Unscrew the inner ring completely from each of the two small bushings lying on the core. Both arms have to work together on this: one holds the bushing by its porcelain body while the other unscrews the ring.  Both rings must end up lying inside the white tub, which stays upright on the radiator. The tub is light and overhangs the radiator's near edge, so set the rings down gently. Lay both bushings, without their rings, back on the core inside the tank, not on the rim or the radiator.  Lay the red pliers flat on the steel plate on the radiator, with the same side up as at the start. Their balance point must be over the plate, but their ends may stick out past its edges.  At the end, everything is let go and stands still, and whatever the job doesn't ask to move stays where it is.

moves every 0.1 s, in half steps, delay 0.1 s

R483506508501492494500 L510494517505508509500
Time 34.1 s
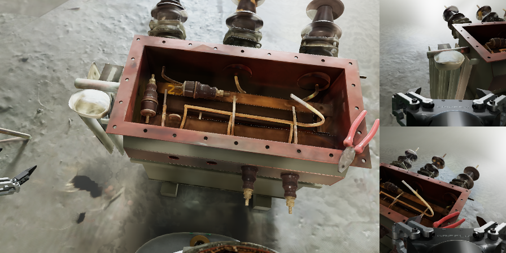C566 R620626293474558578595499532104e609600151 L398667306537556574590496457104e392633165

R464512516503486490500 L520488532510516517500
R427524529508470479492 L539476560522532534491e451470544
R408530537510458469492 L548470577530544547491e439468562
R386538544511444460488 L556470582535554558487
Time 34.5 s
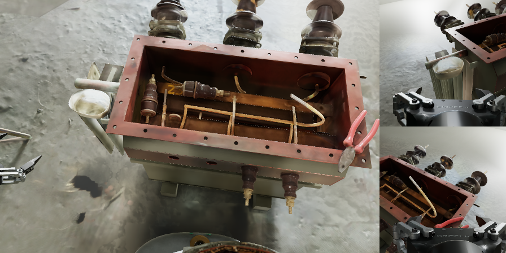C566 R609630299469558575586483548098e614602156 L404663317540555574577524441097e385630173

R379540547513436454492 L555466586542558563492
R373542548514432450489e588538594 L554466580546558563489
R373542546514430448492e595548616 L551466574546558563493
R371536548516428448488 L548468567546556563490
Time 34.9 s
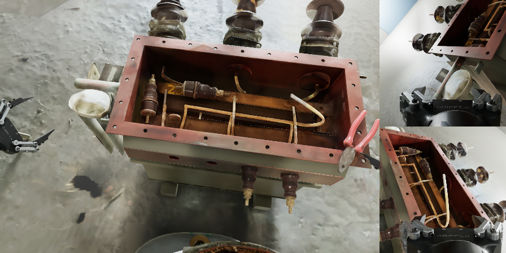C566 R586639309459565564543452577086e629606174 L414656333546551573526571434085e374626188

R375536547516428448492 L548466565548556563493
R375538545516430450488 L549468557550554562490
R375538545514432452492e549540706 L551466552552552562493
R375538545513434454488e524536719 L554466544554552562490
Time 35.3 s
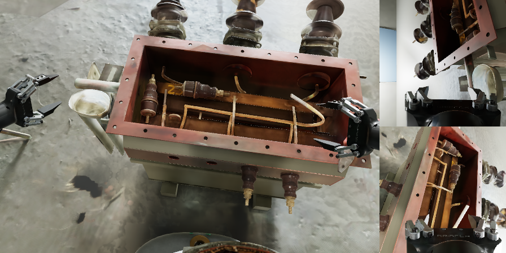C566 R561647318457575550482439577072e641611208 L423649346551547572466588467074e368624203

R377534549515438456492 L555464538554552562493
R381536549513442458489 L556462528554550562491
R379540547511446460492 L559458523556548562494
R381540551510452465488 L564456510558548562500
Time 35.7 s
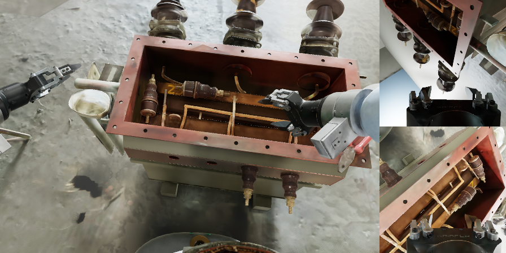C566 R537655329463583541435445553060e638614250 L434641353556543571426564520064e366622213

R383540548508456467492 L569454502558548562500
R383538550507462471491e404458640 L568454494553542554500
R383540550507466473495e396446621 L567452490550538546500
R390538556507472477500 L553462490536528534500
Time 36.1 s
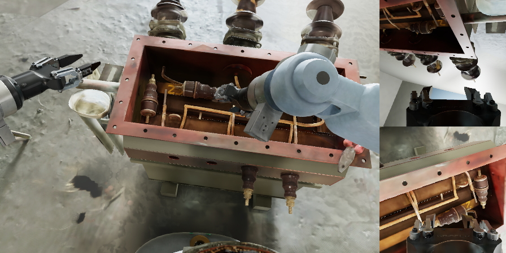C566 R513663338471588537413460527049e619610281 L447632353560539569421515560063e365621218

R388540554506476479500 L541472493525518523500
R388540556504480483500e379464579 L522484497513508510500
R388540556504484485500e375460565 L510492497
R404534556505490489500
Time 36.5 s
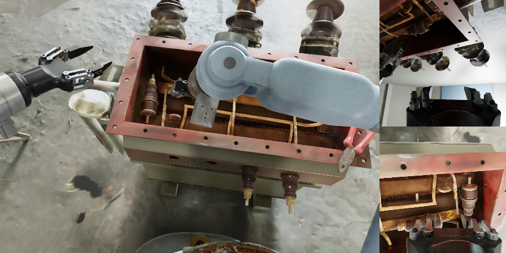C566 R489671348476590535405470511049e596605298 L452629352562537569425500567063e365620220

R411532547501492494500
R436526536
R455520528500500498500e445488515
R482510516e472484505
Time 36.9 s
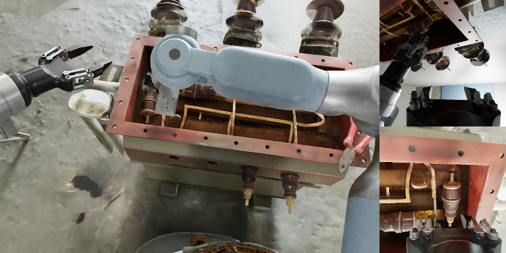C566 R474676355477591535404473507049e580603304 L452628352562537569426500567063e365620220

R497500506
hold
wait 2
R493518505
R485536508
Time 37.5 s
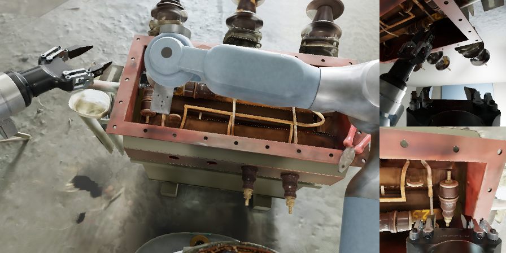C566 R474677356477591536404473507049e577602305 L452628352562537569426500567063e365620220

R481552512502500500500
R484556516
R486554516
R488548516
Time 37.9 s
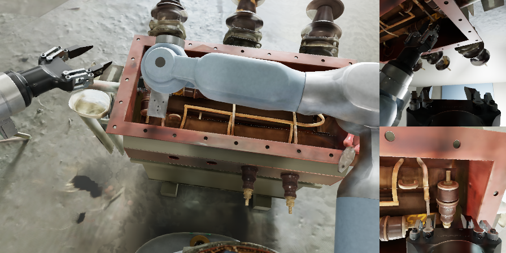C566 R470687359477590537404473507049e573606306 L452628352562537569426500567063e365620220

R490542515
R492538515
R492534513
R493530511
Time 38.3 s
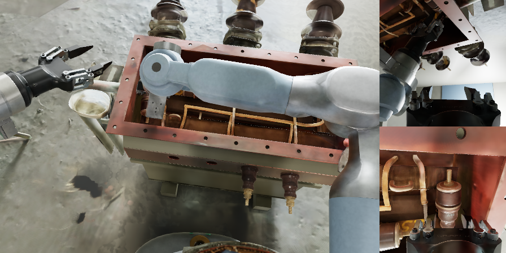C566 R468694362478590537404473507049e570611307 L452628352562537569426500567063e365620220

R493526509
R493526509e492530501
R495516505500498500460e494526501
R498508498500500500460
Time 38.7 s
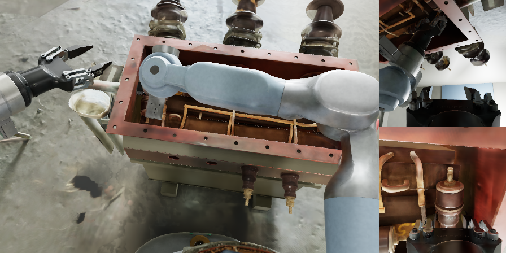C566 R467699364477590536404473506040e569614307 L452628352562537569426500567063e365620220

R500500500500500500460
R500500500500500500460
R498500500500500500460
hold
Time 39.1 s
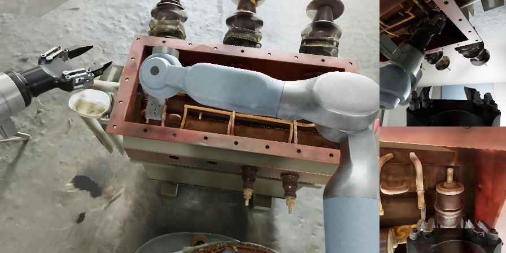C566 R467699364478590536404473507041e569614307 L452628352562537569426500567063e365620220

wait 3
R504482500
R510462497
R514436496
R514418498
R518400502501508510490 L514510514
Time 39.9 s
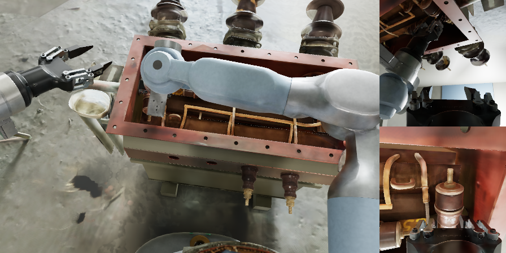C566 R471690362478591536404474507041e573611306 L452628352562537569426500567063e365619222

R523388507500516518490 L528518531
R529388537498538536490 L548532549
R528396563497558555490 L556540562
R532410581493566561490 L548538551
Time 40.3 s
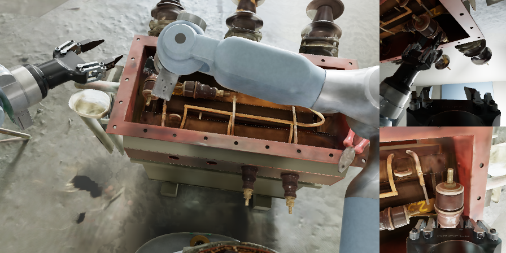C566 R476670369467585541418453533041e583609304 L460632361562536569426500567063e365615230

R530418579493564561490 L533532538
R525422576496554553490 L513516521
R526426569498546547490 L503510508
R516440550498532532490 L498504502
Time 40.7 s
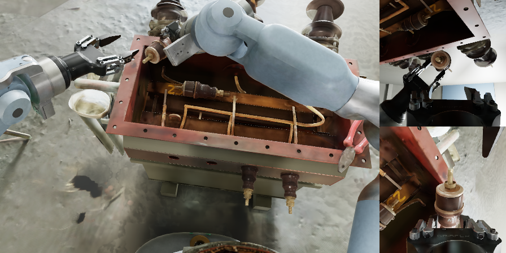C566 R482656385457572554460431561041e593615300 L464635365562537569426500567063e366612239

R514454537498520520490 L500504502
R502470518501508510490 L500504502
R499482508 L500504502
R498488502
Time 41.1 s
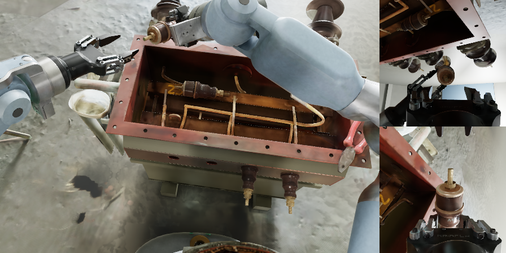C566 R484652389456570556472430565041e594617300 L464636365562537569426500567063e366612239

R498488502
R498488502
R498488502
R498490502
R498492502
R500494502
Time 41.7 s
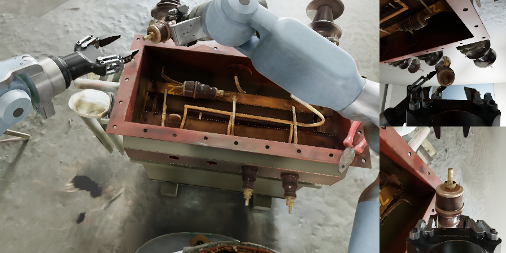C566 R484651389456569557472429564041e594618300 L464636365562537569426500567063e366612239

hold
hold
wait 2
L514508512
L527516525
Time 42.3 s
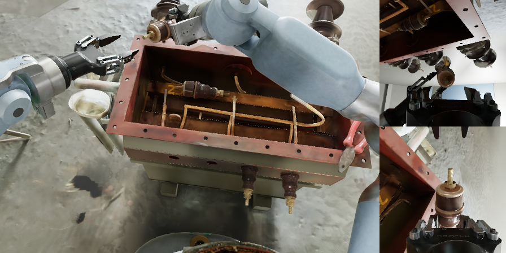C566 R484650389455569557472429564041e594617300 L465636367562537569425500567063e366611242

L541526537
L544530545
L542530545
L537526542
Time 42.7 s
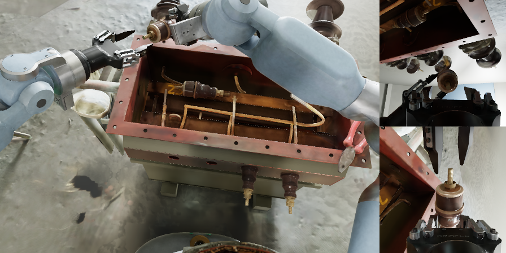C566 R484650389455569557472429564041e594617300 L474641375562537569426500567063e369608252

L531522537
L526518531
L512512517498500500460
L503504506500500500460
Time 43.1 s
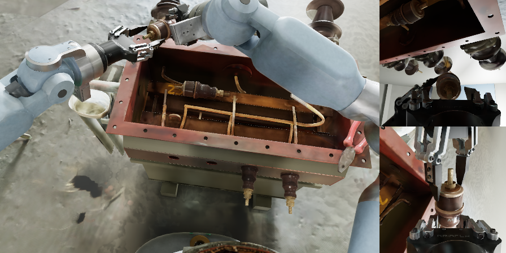C566 R484650389455569557472429564041e594617300 L479644381562537569426501567053e372607260

L498500500500500500460
L498500500500500500460
L498500500500500500460
L498500500500500502460
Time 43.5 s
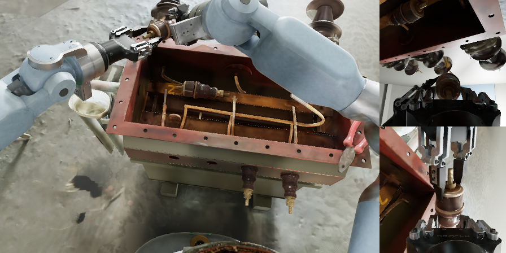C566 R484650389455569557472429564041e594617300 L479644381562537569426501567047e372607261

hold
hold
hold
hold
